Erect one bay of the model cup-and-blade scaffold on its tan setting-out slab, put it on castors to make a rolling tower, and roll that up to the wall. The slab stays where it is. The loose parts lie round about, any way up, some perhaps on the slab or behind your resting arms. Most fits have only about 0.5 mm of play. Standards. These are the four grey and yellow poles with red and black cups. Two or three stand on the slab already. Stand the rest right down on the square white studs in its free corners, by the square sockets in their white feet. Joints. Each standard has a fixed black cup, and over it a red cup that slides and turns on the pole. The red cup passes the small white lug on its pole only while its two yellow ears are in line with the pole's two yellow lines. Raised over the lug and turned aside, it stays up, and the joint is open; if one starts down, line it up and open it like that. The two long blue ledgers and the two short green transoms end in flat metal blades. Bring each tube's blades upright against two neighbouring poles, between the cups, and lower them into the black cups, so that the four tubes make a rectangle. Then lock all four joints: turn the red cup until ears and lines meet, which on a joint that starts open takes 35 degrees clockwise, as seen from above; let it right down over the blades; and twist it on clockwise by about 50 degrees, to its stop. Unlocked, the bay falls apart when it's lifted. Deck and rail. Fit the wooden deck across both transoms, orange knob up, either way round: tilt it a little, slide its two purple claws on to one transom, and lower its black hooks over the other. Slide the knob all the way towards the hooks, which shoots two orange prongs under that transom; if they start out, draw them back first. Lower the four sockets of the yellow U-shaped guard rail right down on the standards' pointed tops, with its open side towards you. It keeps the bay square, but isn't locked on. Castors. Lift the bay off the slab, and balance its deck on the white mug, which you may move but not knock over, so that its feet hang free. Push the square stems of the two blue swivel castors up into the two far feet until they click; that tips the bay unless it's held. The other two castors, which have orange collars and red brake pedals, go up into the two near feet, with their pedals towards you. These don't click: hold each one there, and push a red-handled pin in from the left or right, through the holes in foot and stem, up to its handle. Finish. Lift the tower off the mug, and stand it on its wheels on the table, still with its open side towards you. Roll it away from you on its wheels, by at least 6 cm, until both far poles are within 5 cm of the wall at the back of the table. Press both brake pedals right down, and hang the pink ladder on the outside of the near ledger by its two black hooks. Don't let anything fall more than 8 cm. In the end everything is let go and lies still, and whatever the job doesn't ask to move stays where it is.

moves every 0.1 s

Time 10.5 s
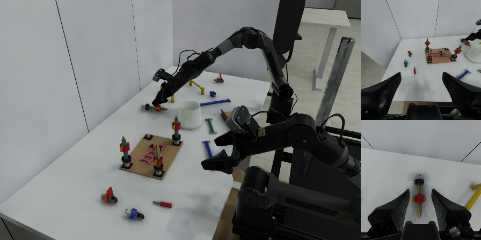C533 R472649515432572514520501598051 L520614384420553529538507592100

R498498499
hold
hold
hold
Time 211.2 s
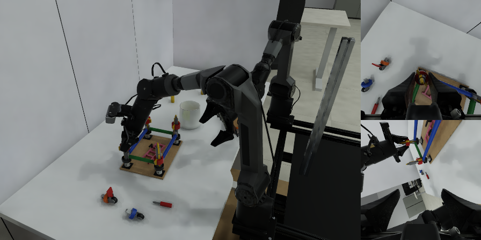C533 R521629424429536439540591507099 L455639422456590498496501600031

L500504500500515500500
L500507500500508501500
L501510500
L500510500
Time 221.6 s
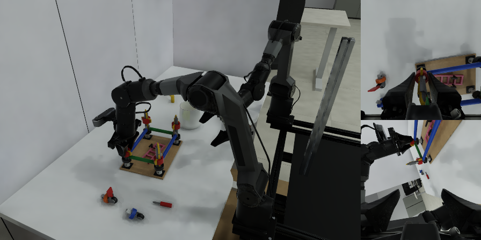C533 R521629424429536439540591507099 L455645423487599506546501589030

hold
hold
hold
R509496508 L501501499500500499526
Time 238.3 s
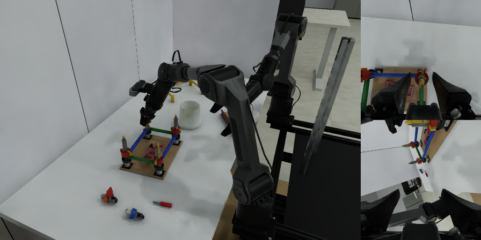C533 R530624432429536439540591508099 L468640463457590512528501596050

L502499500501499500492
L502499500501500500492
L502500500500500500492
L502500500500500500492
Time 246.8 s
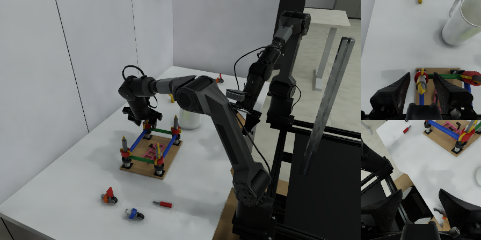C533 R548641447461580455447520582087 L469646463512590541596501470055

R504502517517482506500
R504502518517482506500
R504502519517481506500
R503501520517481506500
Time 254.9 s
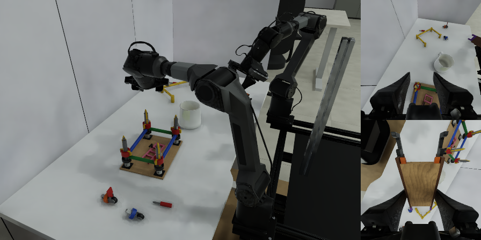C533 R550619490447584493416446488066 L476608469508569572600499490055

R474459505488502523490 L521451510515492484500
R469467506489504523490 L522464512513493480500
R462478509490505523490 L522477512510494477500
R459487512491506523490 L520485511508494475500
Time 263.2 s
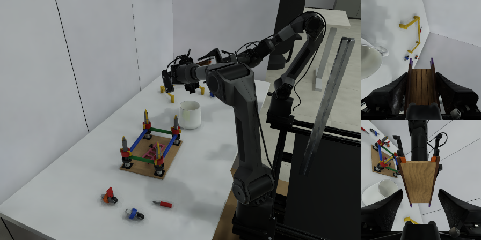C533 R522607501407509464474414544085 L512612503522539589474414544066

R517499505
R514498504
R513498504
R513498505
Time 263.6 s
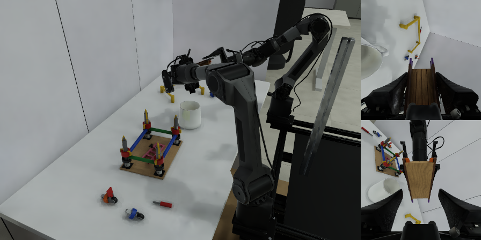C533 R526606503407509463474414544085 L512612503522539589474414544066

R512499504
R511499503
R510499503
R510499503
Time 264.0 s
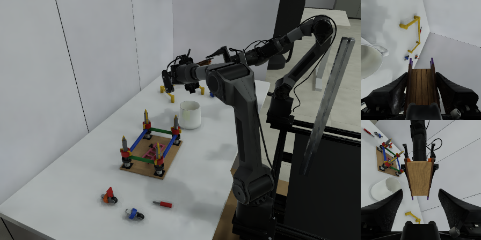C533 R529606504407509463474414544085 L512612503522539589474414544066

R509500503
R507500501
R504500500
R502500500
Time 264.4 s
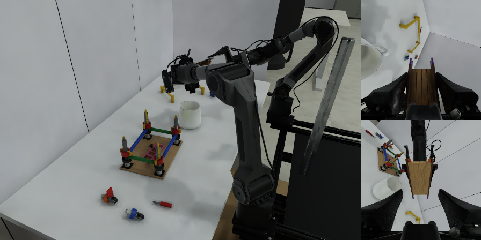C533 R531606505408509463474414544085 L512611503522539589474414544066

hold
hold
R502500501
hold
hold
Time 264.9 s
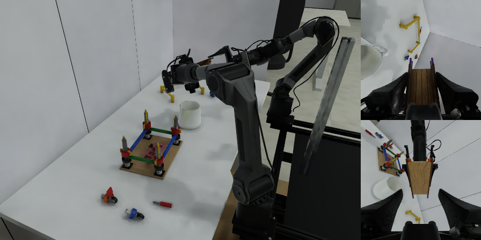C533 R531606505407509463474414544085 L512611503521539590474414544066

hold
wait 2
L497502494499503508490
L494504487499507515490
L491508480497510521490
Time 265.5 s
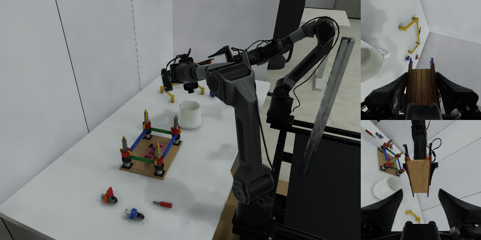C533 R531606505407509463474414544085 L511611501521541589482412544066

L490513475496511524490
L489517472493511525490
L488519471492510525490
L485517471492511525490
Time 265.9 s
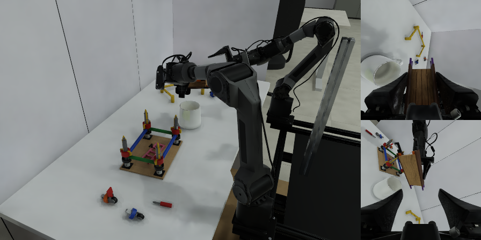C533 R531606505407509463474414544085 L507613494519549585507413549066

L482514471492511525490
L481512471493511525490
L480510471494512524490
L480508473496513524490
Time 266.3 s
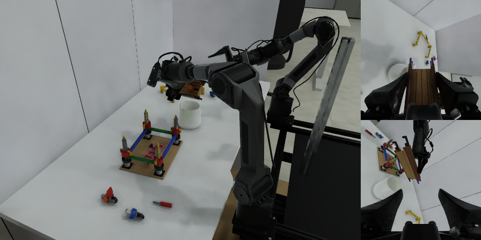C533 R531606505407509463474414544085 L500616484514560579538423551066

L481508474496514524490
L482507475497515523490
L483508475497516522490
R485497503502502497515 L487508479497515519490
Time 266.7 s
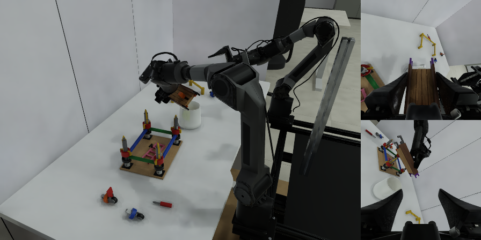C533 R531606505407509463474414544088 L493616476511564576562436545066

R471494505503504495515 L490508482497514516490
R459492508503506493507 L491507484497513515490
R466495509501506493500 L494506489498509511490
R465496506501508493500 L494505490499509511490
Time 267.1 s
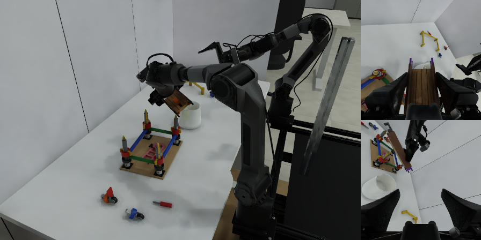C533 R522603506407515467471414542099 L491618472511567574575446538066

R462494502501508492500 L493505489499510511490
R456493501501509491500 L493507486498512512490
R466495502500507493500 L494507489498509509490
R467497497500508493500 L494507489497510509490
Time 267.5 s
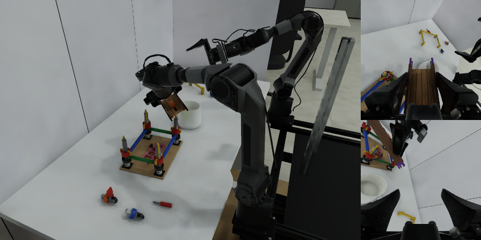C533 R510601506406523474468415542099 L489618468511568573583454530066

R464496490500508492500 L494508488497511510490
R459495486500509491500 L493508487497513512490
R469497490500507493500 L494508490498510509490
R473499484499507492500 L493509490498510509490
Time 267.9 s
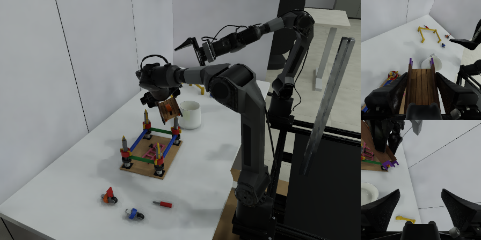C533 R499599503406530481465417544099 L487619465512570570591463521066

R474500476498508490500 L493510489497511509490
R471499470498509489500 L492512487496513511490
R479500478499507491500 L494511490497510508490
R484503474499507491500 L494513489496510508490
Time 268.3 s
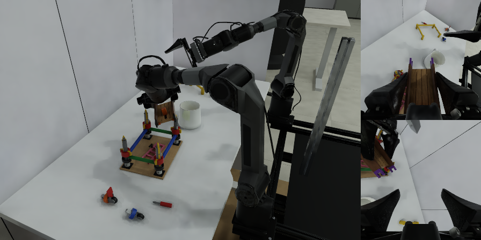C533 R491599494408538488461422548099 L486620461513572568596473511066

R487504467499506490500 L493514488496511508490
R487505460499507489500 L492515486495513510490
R492504470499505491500 L494513489496510507490
R498506469499505491500 L494513488495510508490
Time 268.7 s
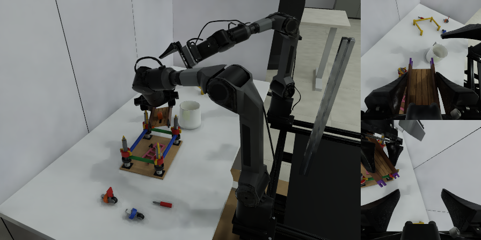C533 R487600483412548494456427552099 L484623457513575564598483500066

R502507465499505490500 L493514487495511508490
R503508458499506489500 L492516484494513510490
R503507468500504491500 L493514488495510507490
R508508469500504491500 L492515487494510507490
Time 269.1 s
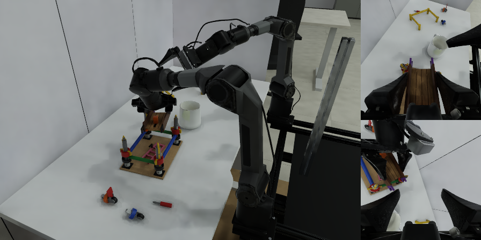C533 R487602471417556497452431554099 L482625453513579560599491490066

R512509466500504490500 L492516485493510508490
R515510461500504489500 L491518482492512509490
R512508468500503492500 L492516485494509507490
R515511470500502492500 L492519486496509505490
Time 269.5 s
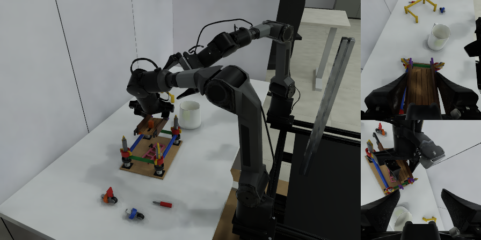C533 R491604460423563500447436556099 L480628448512583554598500480066

R518514469501502491500 L492522486498510504490
R521516465501503490500 L493527484499511503490
R517512473501502492500 L496524487499508501490
R511522483501501495500 L499523494501504498490
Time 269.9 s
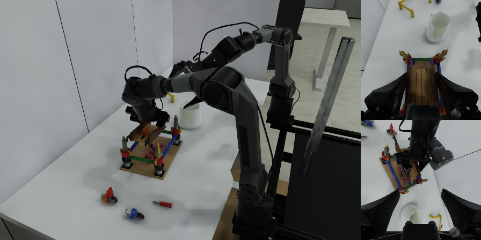C533 R496608452428569502443440557099 L477632444513584553595504471066

R507533490501501496500 L501523500503502496490
R505541492501501497500 L502525502504501495490
R503535493 L501522502503500496490
R501529493 L500520501501499497490
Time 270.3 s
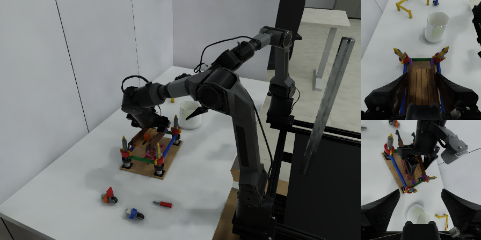C533 R498620450431572503443442558099 L478637444517581557595502469066

R500524494 L499518500
R500522495 L500518500
R500520496 L500517500
R500517496 L500516499
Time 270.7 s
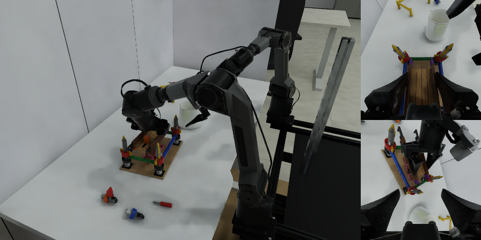C533 R498626450431572503443442558099 L478640445517581557595502470066

R500514496 L501514499
R500512497 L501514499
R500512497 L501513499
R500512497 L500513499
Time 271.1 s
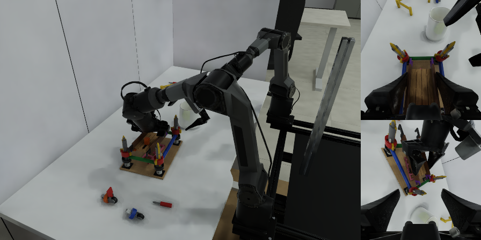C533 R498629450430572503443442558099 L478641444516581557595502470066

R501512498 L501513499
R501509498 L501512499
R500506498 L501512499
R500504498 L501510499
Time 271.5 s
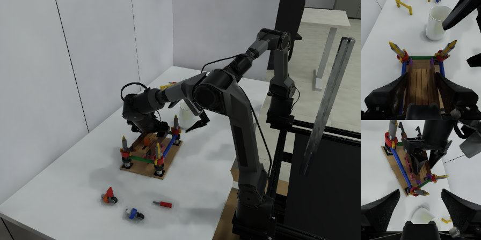C533 R498631450430572503443442558099 L478642444516581557595502470066

R500503498 L501510499
R501503498 L501510499
R501503498 L501510499
R501503498 L501508499
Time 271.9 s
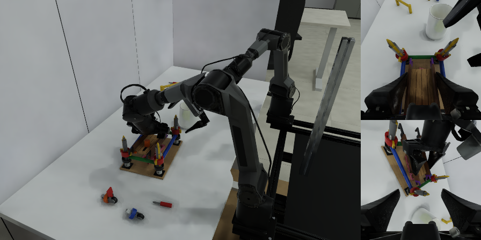C533 R498632450430572503443442558099 L478644444517581556595501470066

R501502498 L500504500
L500502500
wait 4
L501500500
L503500500
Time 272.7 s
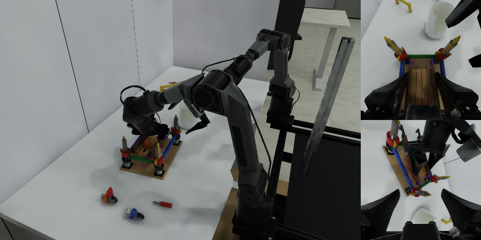C533 R498632449430572503442442557099 L478645444518581556595500470066

L502500500
hold
L500498500
L500498500
L500498500
L500498500
L500498500
L500498500
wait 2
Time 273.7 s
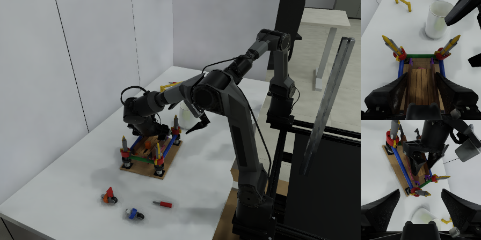C533 R498632449430572503442441557099 L478645444518581556595500470066

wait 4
L501500504
L502500508
L503501512
L504501513
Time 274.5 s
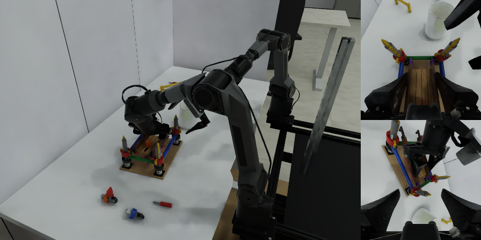C533 R498632449430572503442441557099 L479645445517581556595501470066

L503500511501500500490
L501500507
L500501505
L499503502505500498490
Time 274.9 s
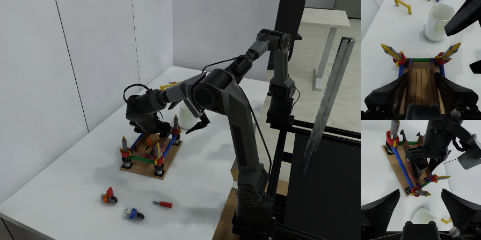C533 R498632449430572503442441557099 L480645447517580557595501470066

L499505500510500496490
L499507500513501495490
L499508499513501495490
L501505500509501496490
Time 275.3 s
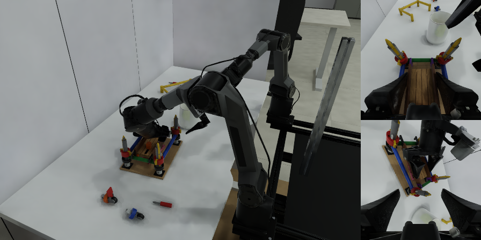C533 R498632449430572503442441557099 L479646447518573566596502471066

L503504501505502497490
L504503501502501497490
L504502501500501497490
L504502500500501497490
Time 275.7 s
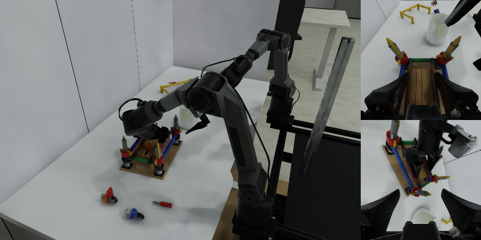C533 R498632449430572503442441557099 L478646447519570569596503471066

L504502500500501497490
L503502500
L503502500
L502502500
